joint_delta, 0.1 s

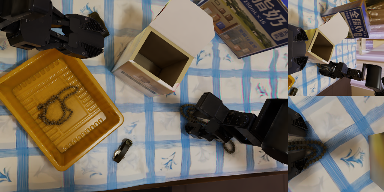R joints -21 -60 45 -129 -51 79 0, 280 -238 14, 10 14 -98, 82 -57 0, 29. L joints -45 54 -42 -99 38 19 -70, 445 99 277, -7 -88 -46, -100 8 1, 0. Camera 300 191 852, 6 -31 -95, -2 -95 31

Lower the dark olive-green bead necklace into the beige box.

R500500500500499500499471
